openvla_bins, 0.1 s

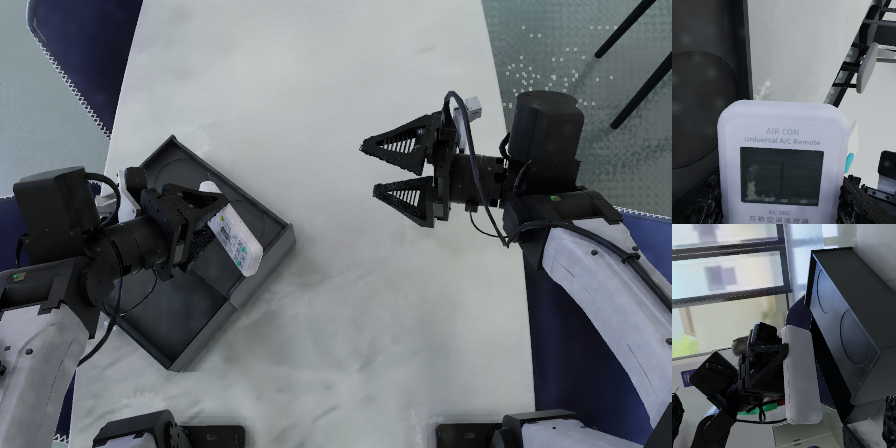R 51 -65 572, -95 -14 29, 19 48 86, 94. L -156 -12 612, 62 -32 72, 34 -71 -61, 50. Camera 725, 1 -35 -94

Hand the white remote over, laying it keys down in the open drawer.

122 130 128 127 126 129 255 137 125 127 135 140 124 28
